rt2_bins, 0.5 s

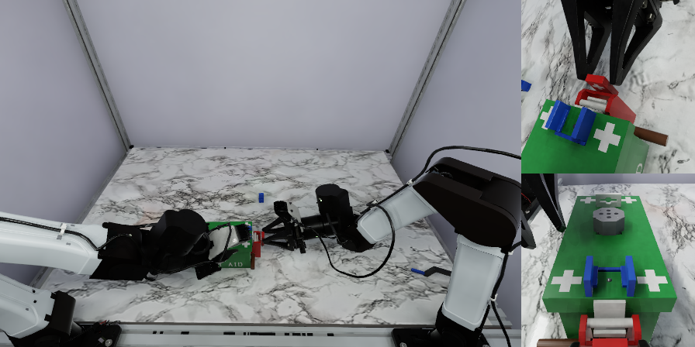R 224 -22 96, -4 96 -26, 100 4 -1, 30. L 170 63 125, 52 -63 -58, -85 -35 -40, 23. Camera -175 -1 643, 76 0 -65, 1 -100 1

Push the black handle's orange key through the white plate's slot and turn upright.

0 127 120 129 128 128 128 173 128 128 128 128 128 128 193
